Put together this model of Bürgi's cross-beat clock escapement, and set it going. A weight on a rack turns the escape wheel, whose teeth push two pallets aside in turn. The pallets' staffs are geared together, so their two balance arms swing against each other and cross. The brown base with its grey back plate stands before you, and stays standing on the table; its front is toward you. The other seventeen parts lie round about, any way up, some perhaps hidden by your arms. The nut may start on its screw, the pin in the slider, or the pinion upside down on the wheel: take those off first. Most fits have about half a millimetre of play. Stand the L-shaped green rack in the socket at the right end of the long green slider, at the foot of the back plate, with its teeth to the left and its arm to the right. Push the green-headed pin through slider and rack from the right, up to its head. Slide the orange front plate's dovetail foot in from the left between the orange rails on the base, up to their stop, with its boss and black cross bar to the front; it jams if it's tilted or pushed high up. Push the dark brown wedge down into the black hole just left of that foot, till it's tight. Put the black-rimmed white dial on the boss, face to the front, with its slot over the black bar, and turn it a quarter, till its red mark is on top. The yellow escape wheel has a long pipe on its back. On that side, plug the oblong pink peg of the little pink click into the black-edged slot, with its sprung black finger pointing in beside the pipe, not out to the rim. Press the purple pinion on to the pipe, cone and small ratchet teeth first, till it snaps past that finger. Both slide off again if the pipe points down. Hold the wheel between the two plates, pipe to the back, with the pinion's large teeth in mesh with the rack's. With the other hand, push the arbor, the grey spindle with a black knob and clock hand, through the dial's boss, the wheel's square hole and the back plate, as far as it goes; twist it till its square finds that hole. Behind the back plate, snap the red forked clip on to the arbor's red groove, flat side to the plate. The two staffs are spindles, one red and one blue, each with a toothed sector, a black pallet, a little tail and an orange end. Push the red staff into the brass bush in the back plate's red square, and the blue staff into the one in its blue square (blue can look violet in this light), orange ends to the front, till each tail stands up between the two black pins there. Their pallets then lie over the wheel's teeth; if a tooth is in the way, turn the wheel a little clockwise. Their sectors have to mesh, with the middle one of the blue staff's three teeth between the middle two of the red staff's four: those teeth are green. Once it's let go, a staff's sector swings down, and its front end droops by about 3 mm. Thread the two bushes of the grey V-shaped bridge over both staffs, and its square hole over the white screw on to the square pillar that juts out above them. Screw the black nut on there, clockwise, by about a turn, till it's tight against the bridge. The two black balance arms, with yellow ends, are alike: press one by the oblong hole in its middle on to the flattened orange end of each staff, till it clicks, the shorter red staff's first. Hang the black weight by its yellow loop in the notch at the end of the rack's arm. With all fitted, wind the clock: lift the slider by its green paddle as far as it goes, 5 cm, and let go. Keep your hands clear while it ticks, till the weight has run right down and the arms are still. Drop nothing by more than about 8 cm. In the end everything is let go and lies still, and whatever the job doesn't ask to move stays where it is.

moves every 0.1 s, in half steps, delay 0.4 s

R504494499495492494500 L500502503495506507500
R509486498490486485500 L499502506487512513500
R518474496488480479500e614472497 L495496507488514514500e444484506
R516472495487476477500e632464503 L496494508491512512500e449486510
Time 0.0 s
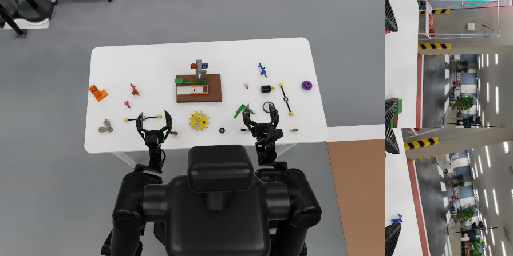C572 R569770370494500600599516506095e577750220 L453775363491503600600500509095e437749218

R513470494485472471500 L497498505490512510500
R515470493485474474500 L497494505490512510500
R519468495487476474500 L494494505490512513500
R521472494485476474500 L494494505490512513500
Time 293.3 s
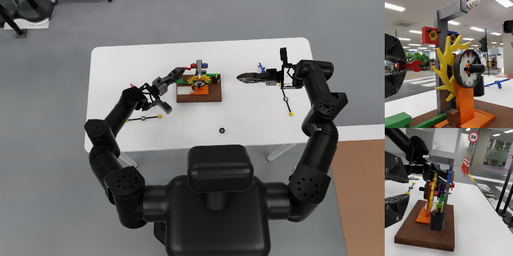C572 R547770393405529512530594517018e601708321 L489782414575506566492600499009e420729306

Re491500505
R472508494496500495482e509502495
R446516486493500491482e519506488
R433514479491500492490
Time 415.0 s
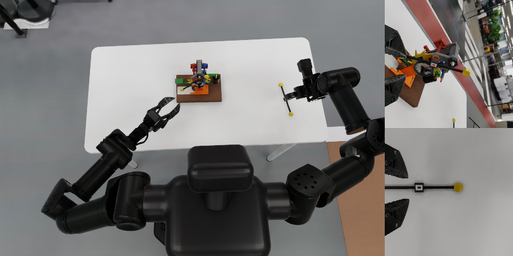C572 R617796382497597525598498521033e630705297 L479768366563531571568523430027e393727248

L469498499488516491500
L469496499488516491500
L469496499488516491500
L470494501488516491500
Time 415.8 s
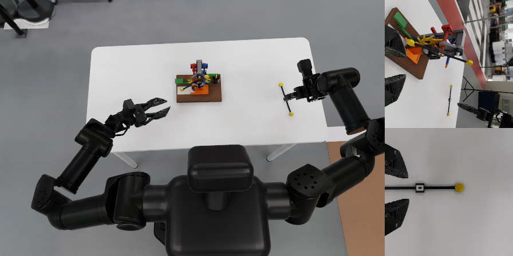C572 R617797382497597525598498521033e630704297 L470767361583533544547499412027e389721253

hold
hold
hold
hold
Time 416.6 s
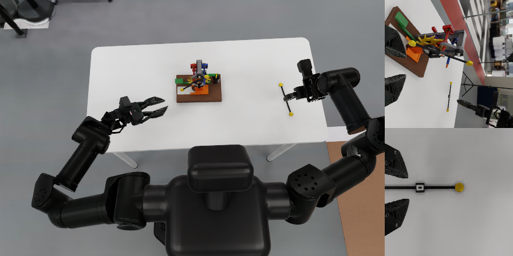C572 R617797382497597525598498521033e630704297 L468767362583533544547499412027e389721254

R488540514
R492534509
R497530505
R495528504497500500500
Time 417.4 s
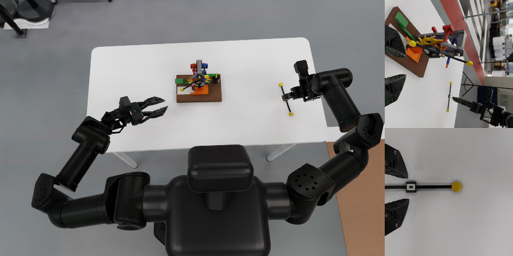C572 R617806385497597524598498520033e626707302 L468767362583533544547499412027e389721254

R497516502
R497516502
R496510501
R497506500
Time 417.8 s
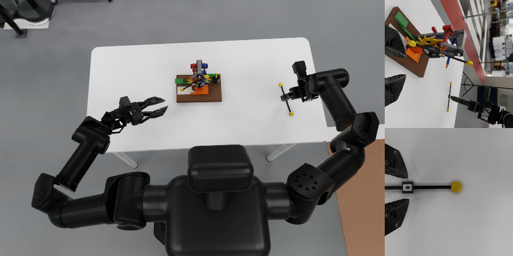C572 R616809386497597524598498520033e624708303 L468767362583533544547499412027e389721254

R497504500
hold
hold
hold
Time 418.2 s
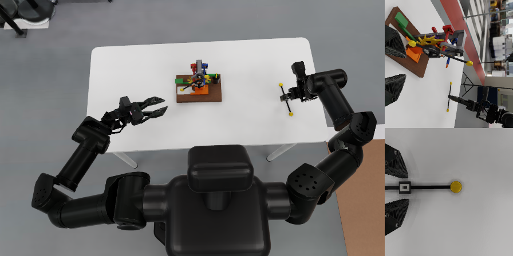C572 R616810386497597523598498520033e623709304 L468767362583533544547499412027e389721254

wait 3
R500500500500498500467
R500500500500500500467
R500498500500500500478
R498498501500500500481
R500498500500500500481
R500498500500500500481
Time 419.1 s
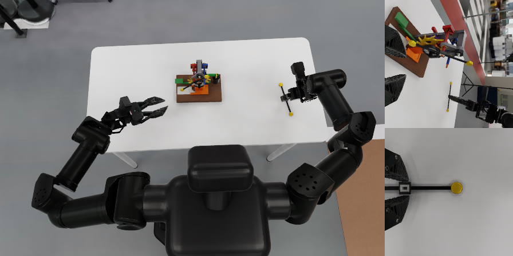C572 R616811386497597523598498521020e623709304 L468767362583533544547499412027e389721254

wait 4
R500480500
R500458500
R486442501510498500490
R470438498520496500490
R456456489528492501490
R448474482534492498490
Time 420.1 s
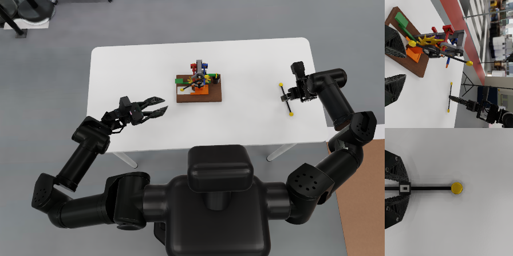C572 R616807386497597522598498521020e625708302 L468767362583533544547499412027e389721254

R441486473534492498490
R438488470532490498490
R437486471532488498490
R433484474533488497490
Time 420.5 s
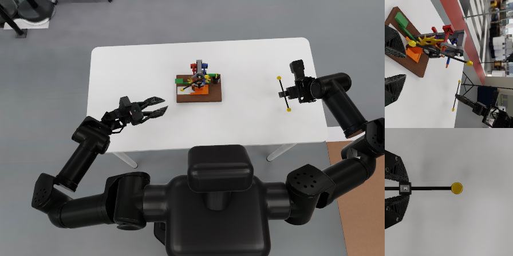C572 R606796387496590543597493523020e633705292 L468767362583533544547499412027e389721254

R429488472532490495490
R425490473530490496490
R421488473532488498490
R420488476533488497490
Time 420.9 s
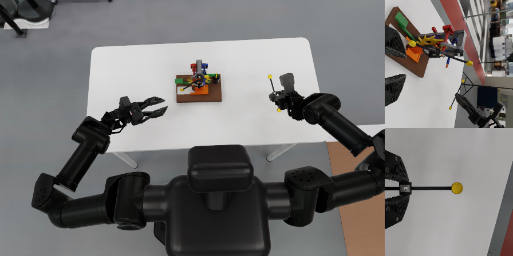C572 R593790385494575566595484527020e638704280 L468767362583533544547499412027e389721254

R413490474530488496490
R409490475530488496490
R407486479532490495490
R404488479531490494490
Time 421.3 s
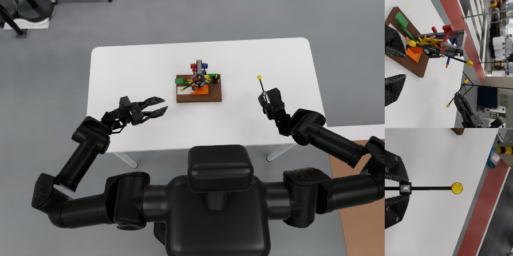C572 R578785382491555583592472528020e638708277 L468767362583533544547499412027e389721254

R398484481531488494490
R398484484531490494490
R396486485532492492490e444564532
R392486486532492492490e436564535
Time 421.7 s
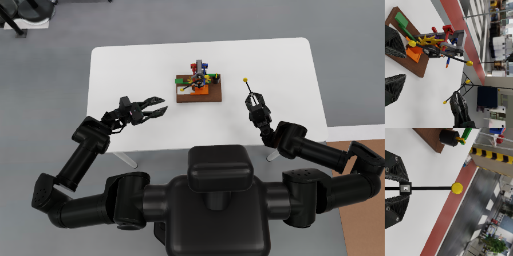C572 R561780379487533593588459526020e633718278 L468767362583533544547499412027e389721254

R387482489533494490490
R385482489533496490490
R385484489531496491490
R393484490528500491490
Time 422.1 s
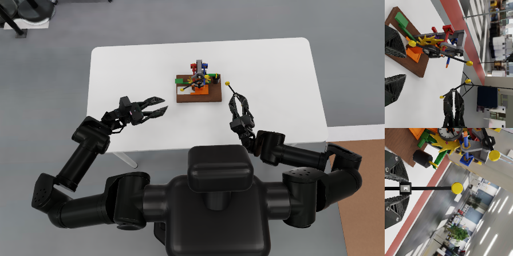C572 R541775376483510598583448519020e623731282 L468767362583533544547499412027e389721254

R417488494521500494490
R435492498513500497490
R463496521509500498490
R477498539504500499490
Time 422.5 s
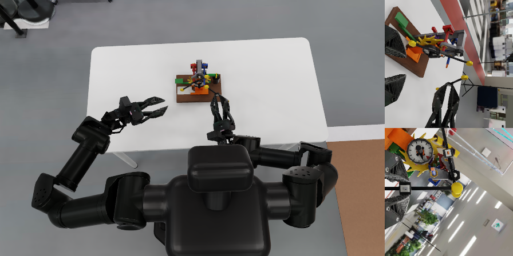C572 R520771375483488598577437506020e608742288 L468767362583533544547499412027e389721254

R492496529e484506502
R495496509e494506492
R499504498
R499504498
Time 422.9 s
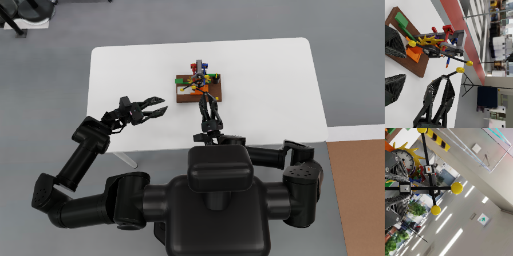C572 R511770379482482597576435502020e598746291 L468767362583533544547499412027e389721254

hold
hold
hold
hold
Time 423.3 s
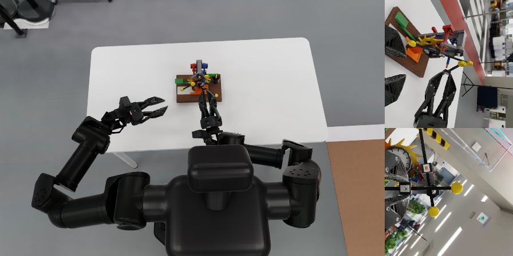C572 R511769380483481597576436501020e596747291 L468767362583533544547499412027e389721254

R499502506502504503490
R498504514502508506490
R496504511501506504490
R498500507
hold
R500500503
Re499506488
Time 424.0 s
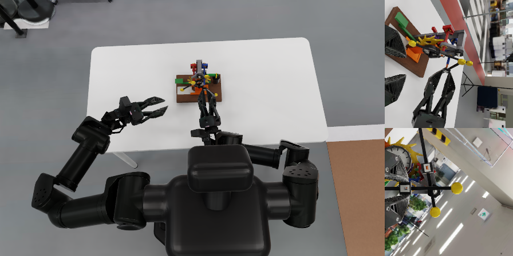C572 R510770382486480597578437498020e593748291 L468767362583533544547499412027e389721254

Re497508487
R502504499
R502504499
R501502502
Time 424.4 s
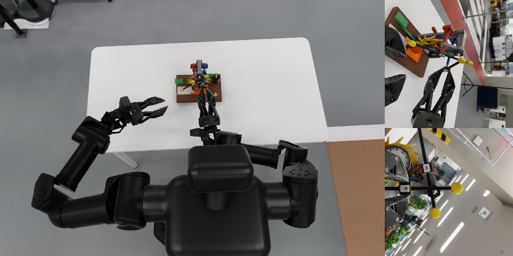C572 R510770382486479597578437498020e592748291 L468767362583533544547499412027e389721254

R501500502
R503500500
R503498500
hold
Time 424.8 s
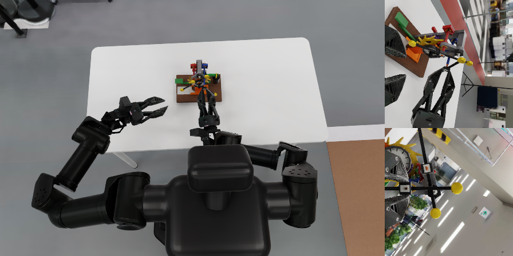C572 R510770382487480597578438498020e592749290 L468767362583533544547499412027e389721254

R503498500
R500498500
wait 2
R498498501
R497498500e497506490
R496500501e497506490
hold
R498502501
R501502502
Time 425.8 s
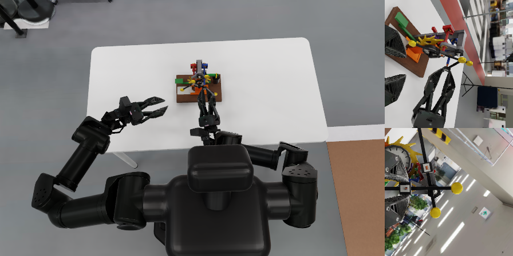C572 R510770383486479597578437498020e592749289 L468767362583533544547499412027e389721254

R501502502
hold
hold
R500500500
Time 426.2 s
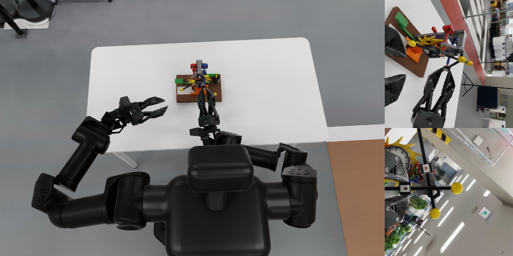C572 R510770383487480597578438498020e592750288 L468767362583533544547499412027e389721254

R501500502
R501500502
R501500504
hold
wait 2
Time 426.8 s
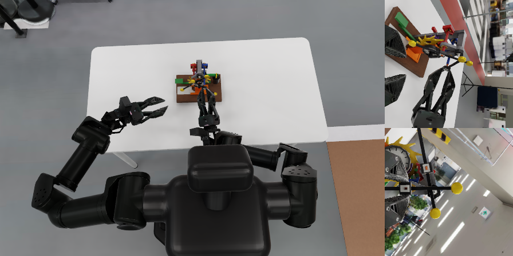C572 R510770383487480597578438498020e592750288 L468767362583533544547499412027e389721254

hold
R502500496
R501500489
R500500484
R500500487
R498500491
R499500496
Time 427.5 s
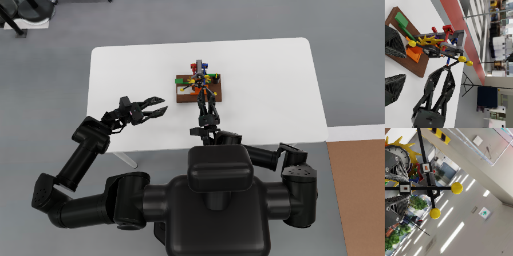C572 R511770382487480597578438497020e592750288 L468767362583533544547499412027e389721254

R498498497
R498498497
hold
hold
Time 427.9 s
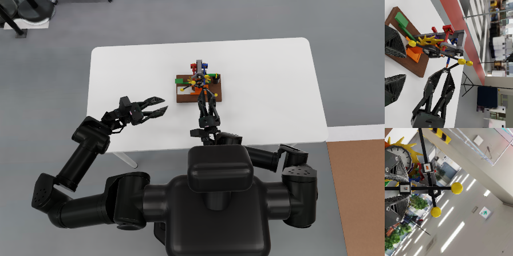C572 R511770381487480597578438497020e593750288 L468767362583533544547499412027e389721254

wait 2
R500500503497498500490
R501500507
R502498509
R501498507
R499500506
R499500506
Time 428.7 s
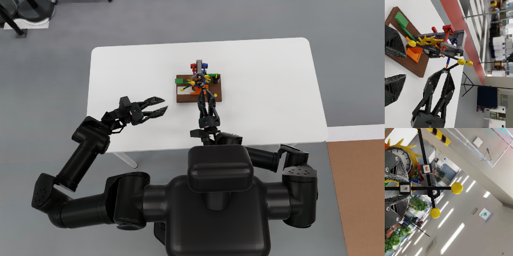C572 R510770381486481597578437499020e593750288 L468767362583533544547499412027e389721254

R498500504
R498502504
hold
hold
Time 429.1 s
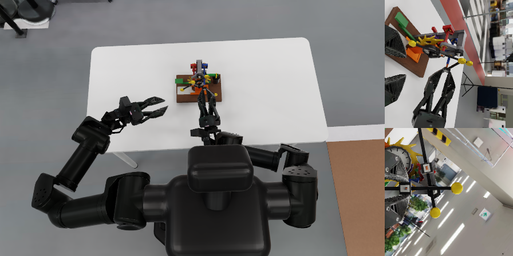C572 R511770382486481597578437499020e593749288 L468767362583533544547499412027e389721254

R501500502
hold
R501498502
hold
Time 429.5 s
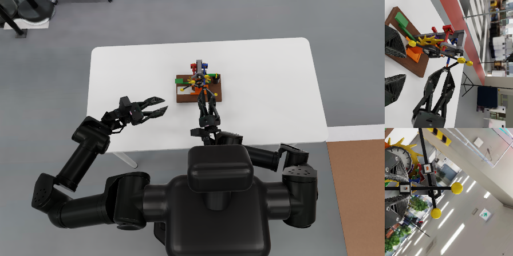C572 R510770382486481597578438499020e593749288 L468767362583533544547499412027e389721254

R503498500
R503498500
R500498500
R498498501
hold
R496498501
hold
R497500500
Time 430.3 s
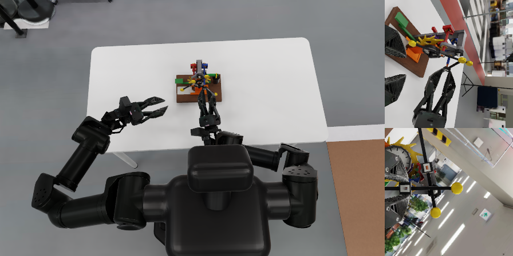C572 R511770382486481597578437499020e593749288 L468767362583533544547499412027e389721254

R498502501
R498504501
R500502500
hold
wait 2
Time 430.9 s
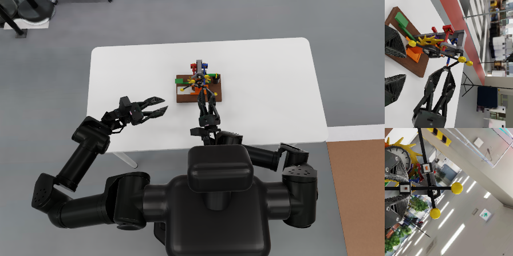C572 R510770383486481597578437499020e593749288 L468767362583533544547499412027e389721254

R502500499
R503500500
R501500502
R501500504
R501500504
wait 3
R502500496
R501500489
R500500484
R500500487
R497500492
R498500497
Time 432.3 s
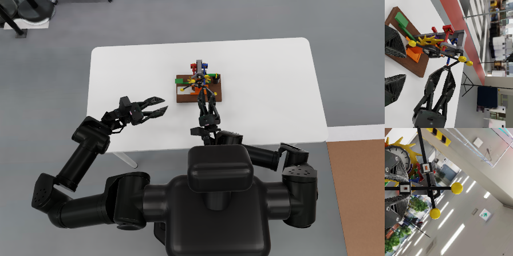C572 R511770382486481597578437499020e593749288 L468767362583533544547499412027e389721254

R498498497
R498498497
R498498497
R498500497
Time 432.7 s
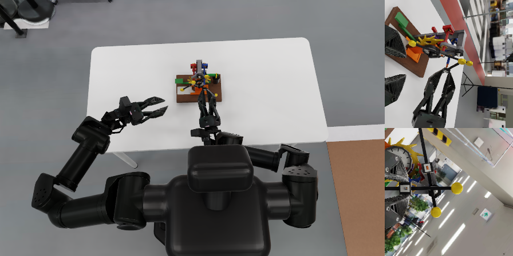C572 R511770381486481597578437499020e593749288 L468767362583533544547499412027e389721254

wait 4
R500498503
R499498506
R501496507
R501496507
R499498506
R499500506
R499500506
R500502503
R500502503
R501502504
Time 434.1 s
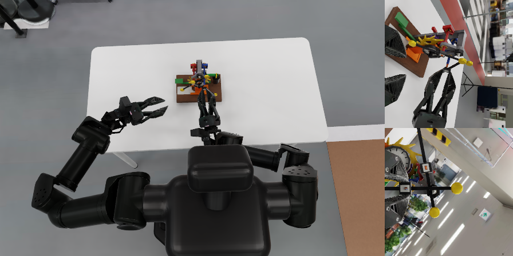C572 R510770382486481597578437499020e593749288 L468767362583533544547499412027e389721254

R502500503
hold
R502498503
R502496503
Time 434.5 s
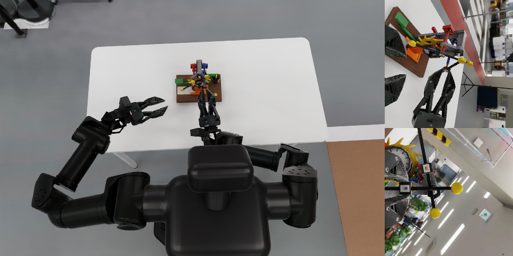C572 R510770382486481597578437499020e593749288 L468767362583533544547499412027e389721254

R502496503
R502496503
R501498504
R500498503
R500500503
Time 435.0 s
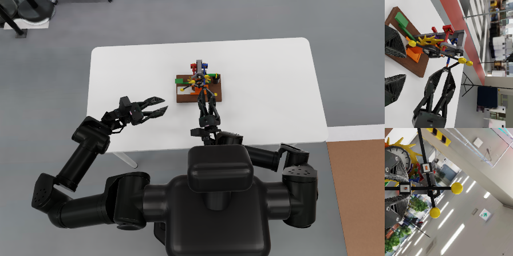C572 R510770382486481597578438499020e593749288 L468767362583533544547499412027e389721254

R498500504
R497500502
hold
R500502503
R500504503
hold
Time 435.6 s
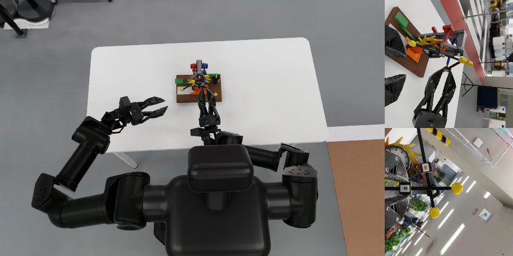C572 R510770382486481597578437499020e593749288 L468767362583533544547499412027e389721254

R501500502
hold
hold
hold
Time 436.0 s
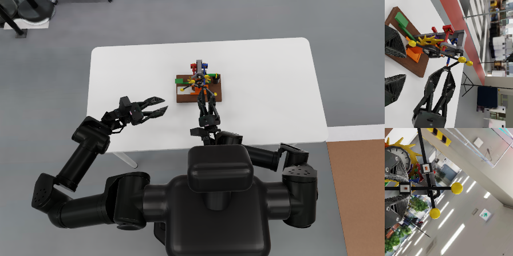C572 R510770382486481597578437499020e593749288 L468767362583533544547499412027e389721254

R501498502
R502498503
R502498506
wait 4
R501500504
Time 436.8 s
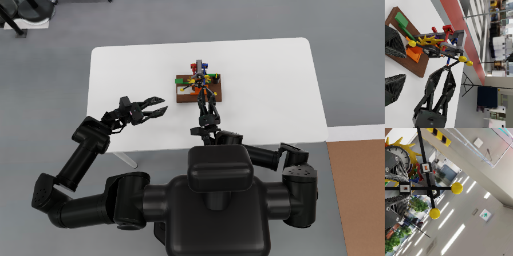C572 R510770383486481597578437499020e593749288 L468767362583533544547499412027e389721254

R500500510
R500500513
R500500513
R499500508
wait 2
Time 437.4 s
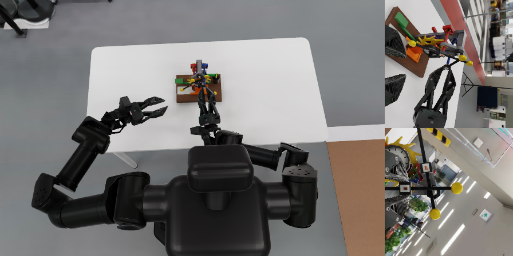C572 R510770384486481597578437499020e592749289 L468767362583533544547499412027e389721254

hold
hold
R500500500500500500514
R499500498500500500509
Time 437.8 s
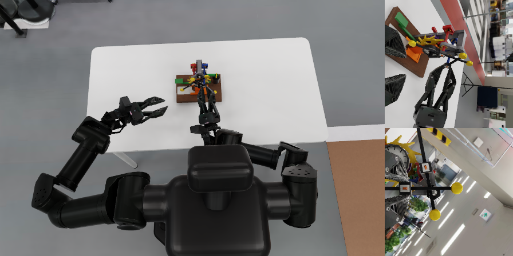C572 R510770385486481597578437499020e592749289 L468767362583533544547499412027e389721254

R499500498500500500506
R498502497
R498502497
R498502497
R498502497
hold
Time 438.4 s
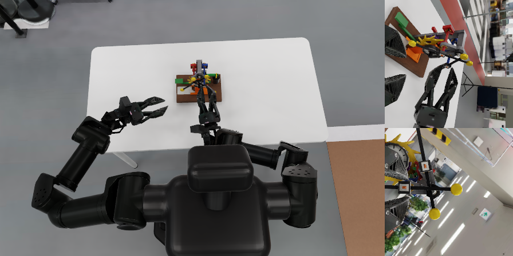C572 R510770385486480597578438499028e592749289 L468767362583533544547499412027e389721254

hold
hold
hold
hold
hold
